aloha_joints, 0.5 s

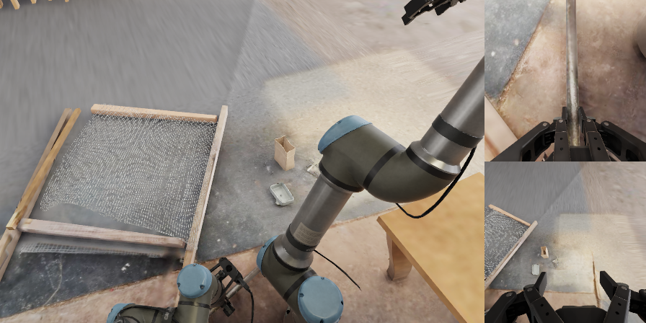R joints 15 -67 0 -36 -62 -72, 375 -639 722, 53 -8 -85, -2 -100 8, 88. L joints -119 -71 -158 -30 82 40, 154 -33 47, 9 -25 -96, -94 -35 0, 22. Camera -186 41 1107, 60 -24 -76, -37 -93 0
[-2.072, -1.242, -2.749, -0.531, 1.424, 0.698, 0.25, 0.266, -1.166, -0.001, -0.626, -1.077, -1.258, 1.00]

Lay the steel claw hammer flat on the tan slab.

[-2.072, -1.374, -2.789, -0.361, 1.424, 0.697, 0.00, 0.266, -1.166, -0.001, -0.626, -1.077, -1.258, 1.00]
